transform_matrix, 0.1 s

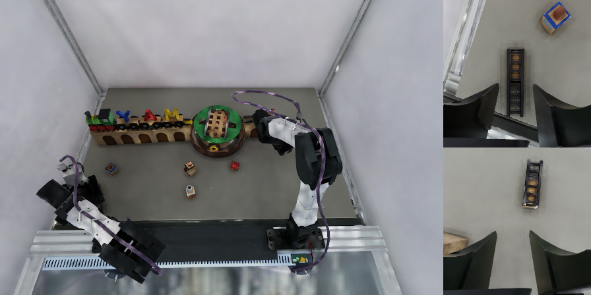R 363 -324 72, 28 -77 -58, -94 -33 -2, 51. L 153 433 63, 67 23 -71, 33 -94 1, 52. Camera -184 -23 902, 54 -2 -84, -2 -100 2
right matrix: 0.173 -0.944 0.282 0.363 -0.552 -0.329 -0.766 -0.324 0.816 -0.023 -0.578 0.072; gripper: 0.051
left matrix: 0.664 0.334 0.669 0.153 0.245 -0.942 0.228 0.433 0.707 0.012 -0.708 0.063; gripper: 0.052

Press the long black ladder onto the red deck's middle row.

right matrix: 0.108 -0.980 0.168 0.351 -0.492 -0.199 -0.847 -0.376 0.864 0.009 -0.504 0.053; gripper: 0.052
